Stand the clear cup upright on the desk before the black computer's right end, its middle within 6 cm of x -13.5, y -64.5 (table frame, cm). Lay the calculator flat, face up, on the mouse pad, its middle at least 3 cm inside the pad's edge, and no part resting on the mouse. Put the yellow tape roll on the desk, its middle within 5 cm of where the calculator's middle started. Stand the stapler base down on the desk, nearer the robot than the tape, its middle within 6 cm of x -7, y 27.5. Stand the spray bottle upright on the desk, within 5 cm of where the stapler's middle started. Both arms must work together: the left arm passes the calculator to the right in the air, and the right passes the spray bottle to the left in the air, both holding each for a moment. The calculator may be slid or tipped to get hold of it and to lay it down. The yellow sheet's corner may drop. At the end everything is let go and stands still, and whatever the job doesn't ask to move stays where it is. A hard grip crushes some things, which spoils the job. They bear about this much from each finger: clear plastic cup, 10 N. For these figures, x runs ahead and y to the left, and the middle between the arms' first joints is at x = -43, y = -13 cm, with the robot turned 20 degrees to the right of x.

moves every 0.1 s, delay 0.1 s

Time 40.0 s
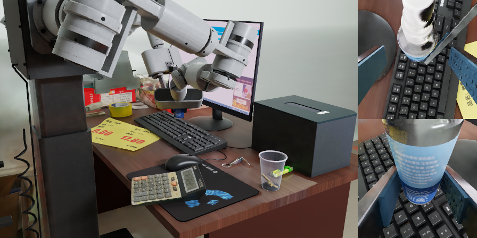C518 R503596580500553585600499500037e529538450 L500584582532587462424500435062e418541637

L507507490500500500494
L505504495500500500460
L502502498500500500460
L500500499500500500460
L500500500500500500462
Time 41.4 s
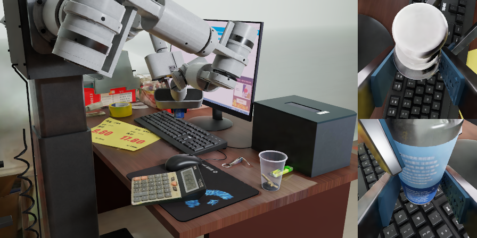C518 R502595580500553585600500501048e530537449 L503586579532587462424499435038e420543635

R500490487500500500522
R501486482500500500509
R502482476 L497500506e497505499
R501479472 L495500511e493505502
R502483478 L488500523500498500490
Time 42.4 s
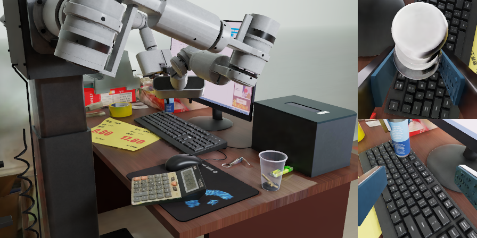C518 R503583566500552585600499500070e538534438 L491586603534587464428499431038e403542645

L476500547500496500490
L476500547500496500490
L476501546499496500490
L476502545500497500490
L480507538500497501490
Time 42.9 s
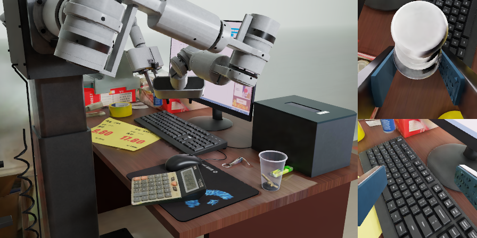C518 R503583566500553585600499500070e538534438 L478587628536587466432500427038e386539652

L484512530
L488519521
L491524515
L495519507
L498513503
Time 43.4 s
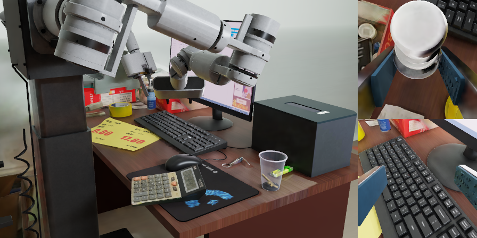C518 R503583566500553585600499500070e538534438 L472596638536587466434498425038e379540653

L499510501
L499509500
L500505500
hold
hold
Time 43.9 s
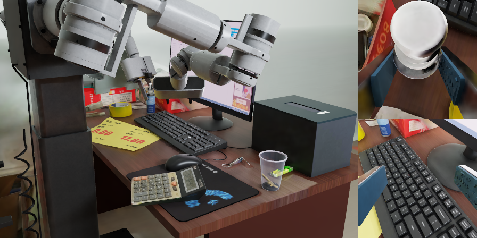C518 R503583566500553585600499500070e538534438 L472599639536587466434498425038e378541653

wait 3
L498495501500499500517
L497491502500500500517
L495484505500500500515
L494477506
L492470508
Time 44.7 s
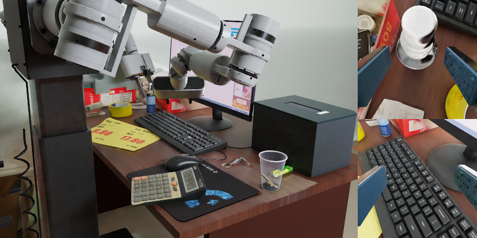C518 R503583566500553585600499500070e538534438 L470593640536587466434498425055e376538654

L490465509
L492473508
L494481506
L497490503
L500498500
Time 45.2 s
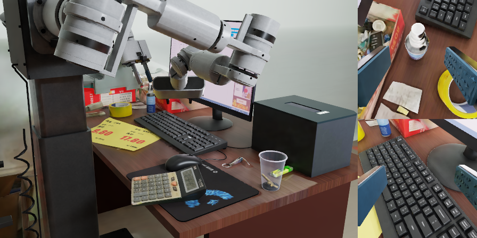C518 R503583566500553585600499500070e538534438 L467581644537587466434499425055e375532657

hold
hold
hold
hold
hold
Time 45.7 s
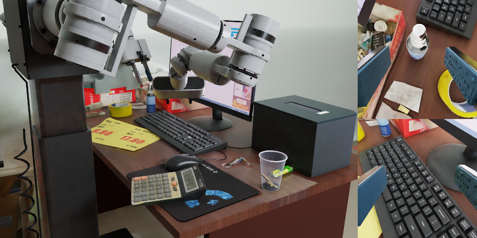C518 R503583566500553585600499500070e538534438 L467580644537587466434499425055e375531657

hold
hold
hold
hold
hold
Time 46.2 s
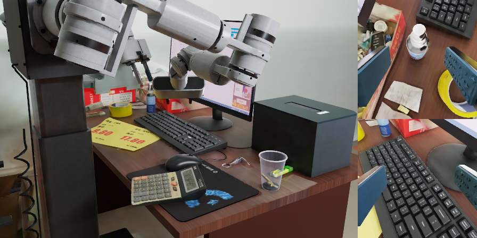C518 R503583566500553585600499500070e538534438 L467580644537587466434499425055e375531657

hold
hold
hold
hold
hold
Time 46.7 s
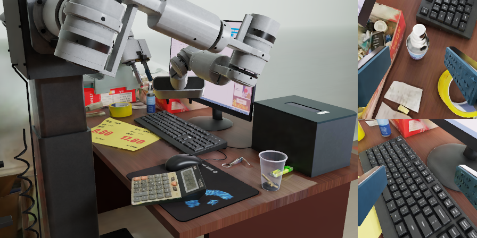C518 R503583566500553585600499500070e538534438 L467580644537587466434499425055e375531657

done
